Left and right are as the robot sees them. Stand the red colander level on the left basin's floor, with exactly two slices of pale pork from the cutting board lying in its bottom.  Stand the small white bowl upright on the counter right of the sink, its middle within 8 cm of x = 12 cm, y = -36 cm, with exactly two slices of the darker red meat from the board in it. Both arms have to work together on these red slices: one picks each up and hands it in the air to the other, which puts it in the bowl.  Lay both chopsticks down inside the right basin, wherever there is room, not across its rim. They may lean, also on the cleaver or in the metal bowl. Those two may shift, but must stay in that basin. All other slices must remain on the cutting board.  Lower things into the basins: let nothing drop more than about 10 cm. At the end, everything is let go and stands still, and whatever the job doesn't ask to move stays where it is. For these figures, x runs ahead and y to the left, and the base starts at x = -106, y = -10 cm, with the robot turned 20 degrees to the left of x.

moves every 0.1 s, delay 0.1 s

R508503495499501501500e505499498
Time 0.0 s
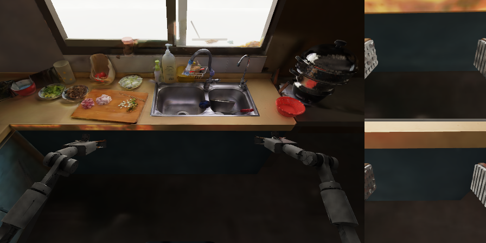C547 R607681392499564577600500501082e612631255 L390686387499568573600501501082e389631252 E500547

R533509483495505504500e518497493 L503496503
R557515468490510508500e533494487 L504496504
R574513456488512510500e545490481 L503497503
R581504448488513512500e552485477 L502497502
R577493447489513512500e554480475 L502497502
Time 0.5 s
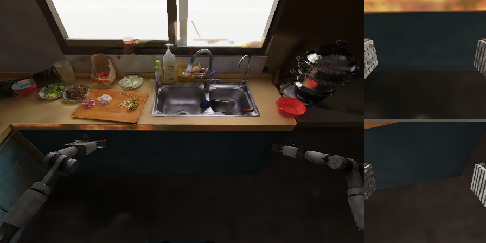C547 R630687377498575566598515485082e625628249 L390686387499568573600501501082e390631253 E500547

R568484450490511510500e552476477 L503498502
R552478458492508510500e545476481 L503498502
R537477470494505507500e534479487 L502497502
R522483484497503503500e520486493 L502497503
R510492495e508494497 L502497503
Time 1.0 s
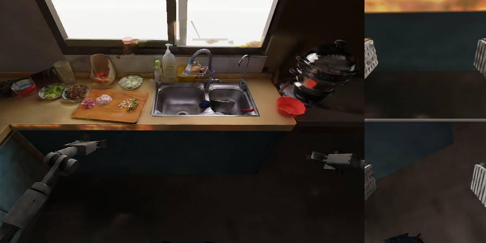C547 R657679355492584554590530467082e648618240 L390686387499568573600501501082e390631252 E500547

R505497499 L503498502
R503497501 L503498502
R503498501 L502497502
R502498501 L502497502
R502498501 L502498503
R503497502 L502498503
R503497502 L502497502
R503498501 L503497502
R503498501 L503497502
R502497501 L502497502
R502497501 L502497502
R503498501 L502497503
R503498501 L502498503
R505500498499501500500e503498501 L502498502
R514508490496501502500e509494501 L503497502
R525516479492502505500e517488501 L503497502
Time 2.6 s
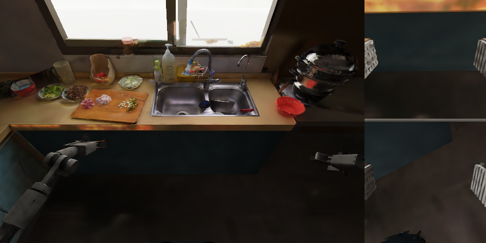C547 R658680353490585552589531466082e651616239 L390687387498568573600501501082e390631252 E500547

R536519469489504507500e524482501 L502498502
R544518461488506508500e528477502 L502498502
R549511459488507509500e530474503 L502497503
R554504458489508509500e530471505 L503497503
R555495462491510509500e530469506 L503497502
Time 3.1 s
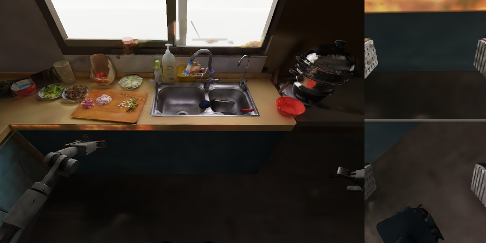C547 R678689333479592534579537451082e663606240 L390687387498568573600501501082e390631252 E500547

R553488467493511508500e527469507 L502498502
R550482474495510506500e523471508 L502498502
R544481480497508504500e519475507 L502497502
R533482487499507502500e513481505 L502497502
R520488494500504500500e507489502 L502497503
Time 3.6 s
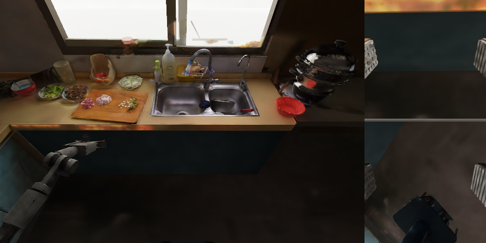C547 R703683318472591530563541434082e675592243 L390687387499568573600501501082e390631252 E500547

R508494499e503495502 L503497503
R502497501 L503498502
R502498501 L502498502
R502499501 L502497502
R501498502 L502497502
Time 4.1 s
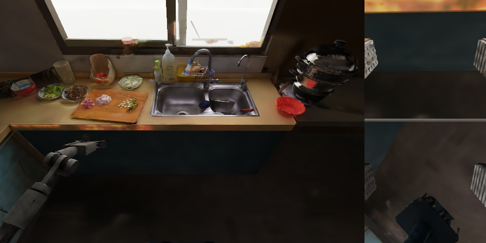C547 R706681317472591530561541432082e677589243 L390687387498568573600501501082e390631252 E500547

R501498502 L502497503
R501498501 L502497503
R501498501 L502498502
R502498502 L502498502
R501498502 L503497502
R501498502 L503497502
R501499501 L502497503
R501499502 L502498502
R502498502 L502498502
R502498501 L500499502499501501500e497499504
R501498501 L494505500495503502500e489497510
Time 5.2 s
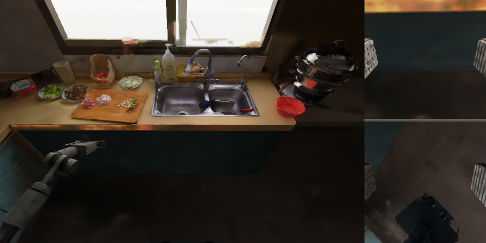C547 R706681316472591530561541432082e677589243 L390687387498568573600502501082e388631253 E500547

R501498502 L487511497490506504500e478494518
R501498502 L479513493485509507500e468490526
R501498501 L472512487481511508500e462486531
R502498501 L466508481479513508500e458481533
R502498502 L463501475478515508500e456476533
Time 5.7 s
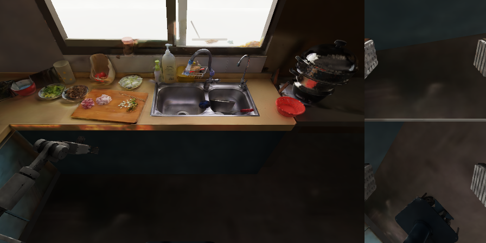C547 R706681316472591530561541433082e677589243 L378695379500587550598509484082e374626264 E500547

R501498502 L462493468477516507500e457472532
R501498502 L461484466478515505500e461470529
R501499502 L464478467480513503500e465470525
R501499502 L470476470483512502500e471472520
R501498501 L477477478488509501500e479478515
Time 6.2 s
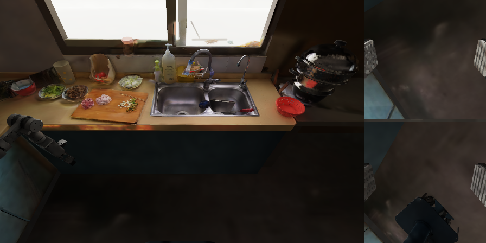C547 R706681316472591530561541432082e677589243 L359690359500600509589504455082e354612278 E500547

R501498501 L487485489493505501500e488486509
R501498502 L496493498498502500500e496494505
R501498502 L501497502
R502498502 L502499502
R501498502 L502499502
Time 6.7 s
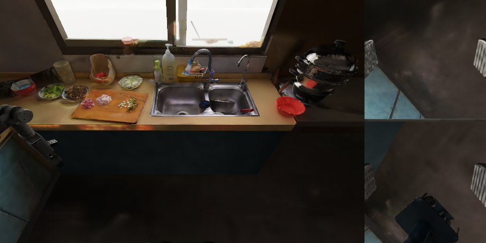C547 R706681316472591530561541432082e677589243 L354686354500600499586500449082e348607282 E500547

R501498502 L502499502
R501498502 L502499502
R501498502 L502498502
R502499501 L502498502
R502499501 L502499502
R501498502 L502499502
R501498502 L502498502
R501498502 L502498502
R501498502 L502499502
R501498502 L501499502
R501498502 L501499502 B505500499
R502498501 L501499502 B510500499
R501498501 L501499502 B515500500
R501498502 L502499502 B518500500
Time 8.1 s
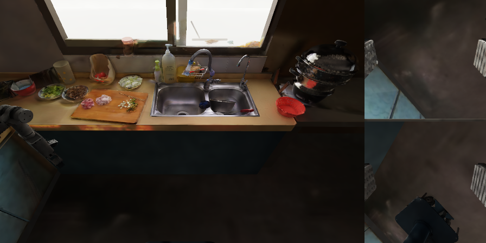C547 R706681317472591530561541432082e677589244 L354686354500600499586500449082e348607282 E500547

R501499502 B518500500
R502499502 B518500500
R501498502 B518501500
R501498502 B518501500
R501498501 B518501500
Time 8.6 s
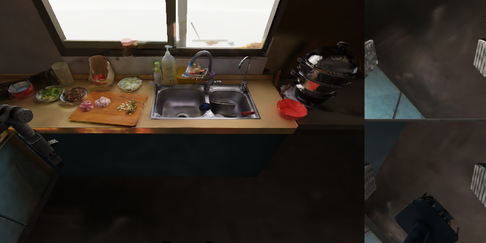C547 R702677314473591531560541432082e671585241 L350681356500600499585500448082e343603284 E500547

R502498501 B518501500
R502498502 B518501500
R501498502 B518501500
R501498502 B518501500
R501499502 B517501500
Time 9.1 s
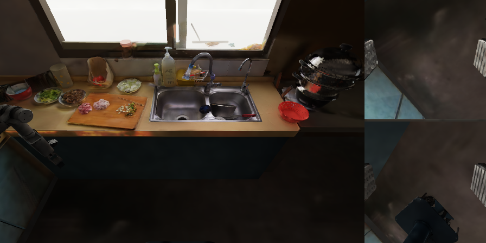C547 R707678314473591530561541432082e677587241 L355683353500600499586500448082e349604281 E500547

R501498502 B517501500
R501498501 B517502500
R502498501 B518502500
R502498502 B518502500
R501498502 B518501500
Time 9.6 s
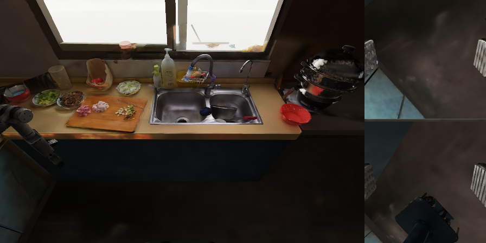C546 R704679316473591530561541432082e674587243 L352683356500600499585500448082e346605284 E500547

R501498502 B518501500
R501498502 B518501500
R501499502 B518501500
R501499502 B518501500
R501498502 B518501500
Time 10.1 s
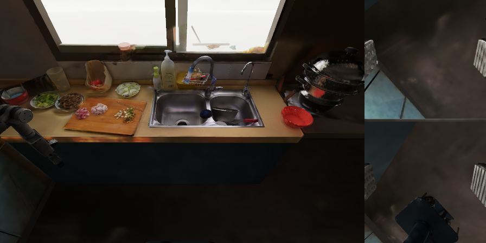C547 R707681319472591530562541433082e679589245 L355685351500600499587500450082e350607279 E500547

R501498502 B517502500
R501498501 B517502500
B517502500
B518501500
B518501500
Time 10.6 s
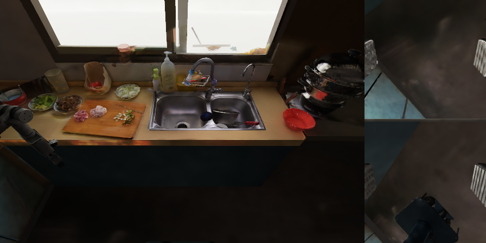C547 R706680316473591530561541432082e677589242 L354685354500600499586500448082e349606282 E500547

B518501500
B518501500
B518501500
B518501500
B518501500
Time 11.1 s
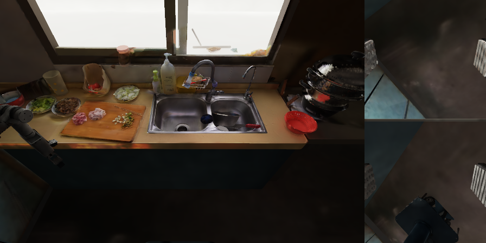C547 R707681314473591531561541432082e677589241 L356685354500600499585500448082e350607282 E500547

B518502500
B518502500
B518502500
B518501500
B517501500
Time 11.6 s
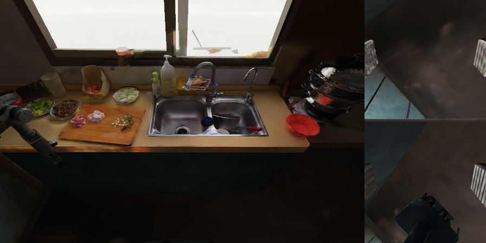C547 R706676314473591531561541432082e676585240 L354681353500600499585500448082e348603281 E500547

B517501500
B517501500
B518501500
B518501500
B518502500
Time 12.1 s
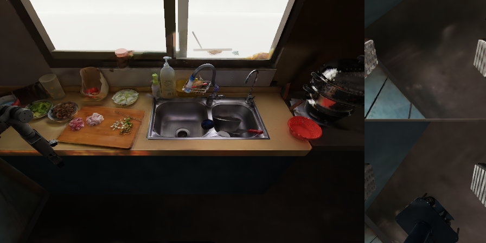C547 R702682313473591531561541432082e672591240 L350687352500600499586500448082e344609280 E500547

B518502500
B518502500
B518501500
B518501500
B518501500
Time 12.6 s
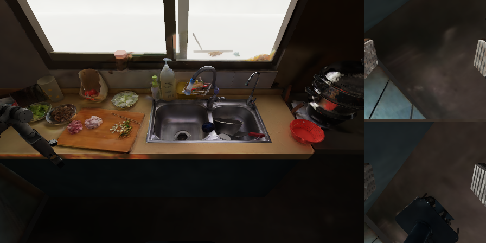C546 R705678318473591531561541432082e675587244 L353683356500600499586500448082e347604284 E500547

B518501500
B517501500
B517501500
B517502500
B518502500
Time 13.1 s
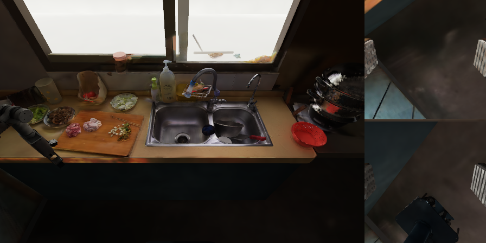C547 R705677316473591531561541432082e675585243 L354682357500600499585500448082e348603285 E500547

B518502500
B518501500
B518501500
B518501500
B518501500
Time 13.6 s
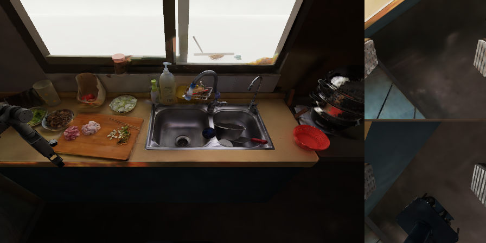C547 R704681314473591531561541432082e675590241 L353686353500600499586500448082e347607281 E500547

B518501500
B518501500
B518502500
B518502500
B517502500
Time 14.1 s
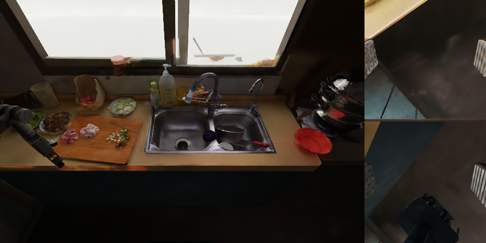C547 R702682315473591531561541432082e672591241 L351687355500600499585500448082e345609283 E500547

B517501500
B517501500
B518501500
B518501500
B518501500
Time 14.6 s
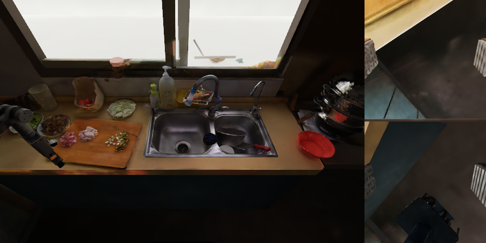C547 R703680314473591531561541432082e673589241 L352685355500600499585500448082e346607283 E500547

B518501500
B518502500
B518502500
B518502500
B518501500
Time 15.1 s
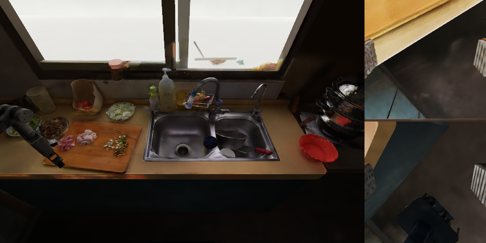C547 R708681311473591531561541432082e678589238 L356685351500600499585500448082e350607279 E500547

B517501500
B517501500
B517501500
B518501500
B518501500
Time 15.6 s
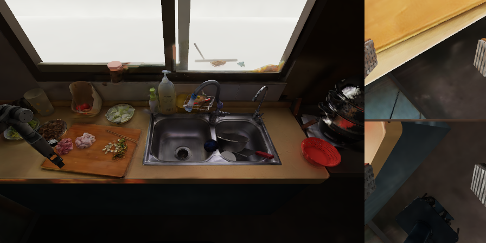C547 R705681314473591531560541432082e674590241 L353686357500600499585500447082e346607285 E500547

B518502500
B518502500
B518502500
B518501500
B518501500
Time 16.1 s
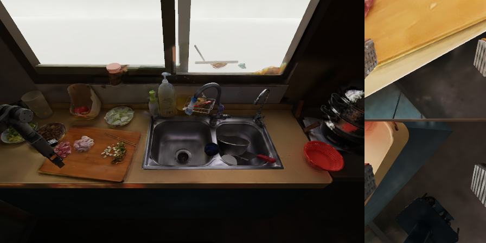C547 R707680317472591531561541433082e678589243 L355685354500600499586500449082e350606282 E500547

B518501500
B518501500
B518501500
B518501500
B517502500
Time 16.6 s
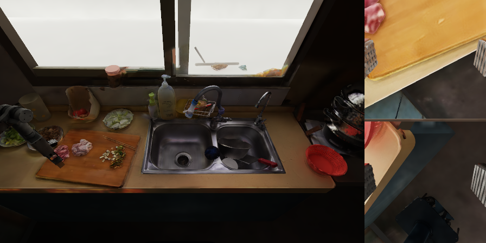C547 R705681317473591531561541433082e676590243 L353686354500600499586500449082e347608282 E500547

B517502500
B517502500
B518501500
B518501500
B518501500
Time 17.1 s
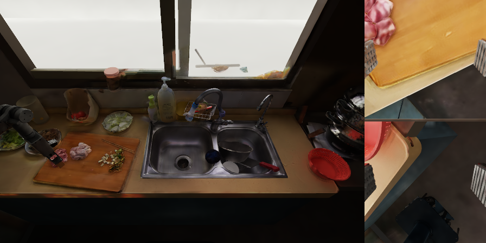C547 R705681317473591531561541432082e676589244 L353686356500600499586500448082e348607284 E500547

B518501500
B518501500
B518501500
B518501500
B518502500
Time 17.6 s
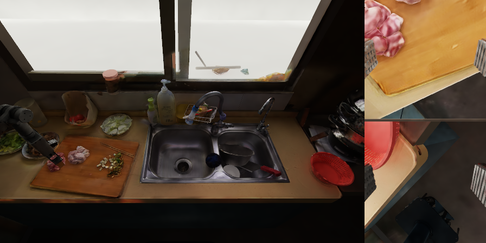C547 R706678315473591531561541432082e676587242 L354683355500600499585500448082e348605283 E500547

B518502500
B518502500
B518501500
B517501500
B517501500
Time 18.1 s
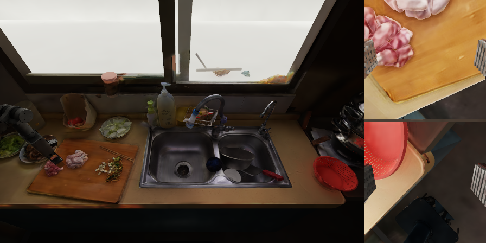C547 R702677314473591531561541432082e672586241 L351682355500600499585500448082e345603283 E500547

B517501500
B518501500
B518501500
B518502500
B518502500
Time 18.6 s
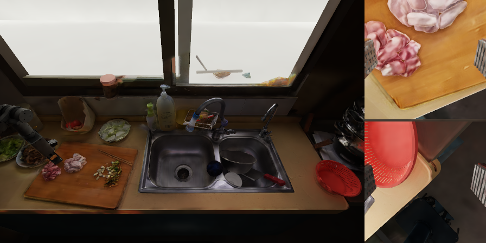C547 R710680320473591531561541432082e680589246 L358685360500600499585500448082e352606287 E500547

B513502500
B508501500
hold
hold
hold
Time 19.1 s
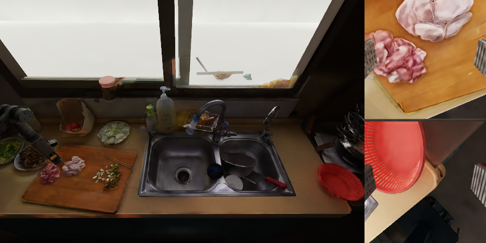C547 R705682318473591531561541432082e675591245 L353687355500600499586500448082e347608283 E500547

hold
R500505503500500500494 L500505500500500500494
R499511505500500500494 L501510500500500500494
R498512506500500501489 L503512499499500500494
R498512507500500501489 L502512500499500500489
R498512507500500500489 L502511500500500500489
R497511507500500500489 L502510500500500500489
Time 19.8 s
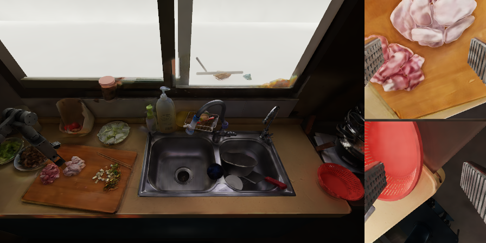C547 R705687320472591530561541432065e674592249 L354692356500600499586500449069e349609284 E500547

R497512506500500500489 L502510500500500500489
R498512507500500500489 L502510500500499500490
R498512507500500500489 L502510499500499500491
R498509505500500500490 L501508499
R497509504500500501492 L501508499
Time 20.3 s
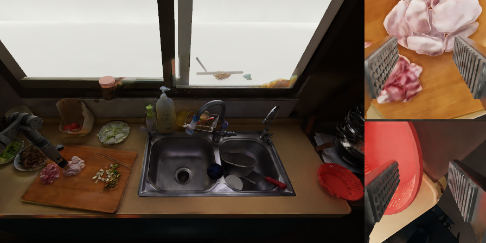C547 R704693323473591530561540432043e672595255 L355697356500600500586500449051e351611284 E500547

R497511505 L500509500
R496511506 L500510500
R495512505 L501510500
R495512504 L501510499
R496510504 L500508499
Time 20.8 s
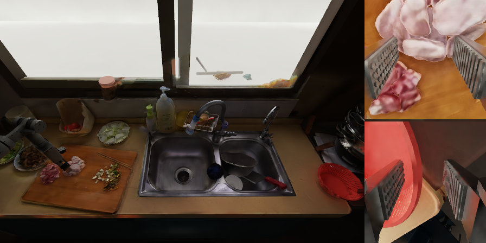C547 R702699325472591530561541432037e670597260 L355702356500600500586500450051e352612284 E500547

R498504503500500500494 L500503499499500500494
R499500501500500500494 L500500500500500500494
R500500500500500500489 L500500501500501500489
R501500500500500500489 L499500499500500500489
R500499500500500500489 L500499500500500500489
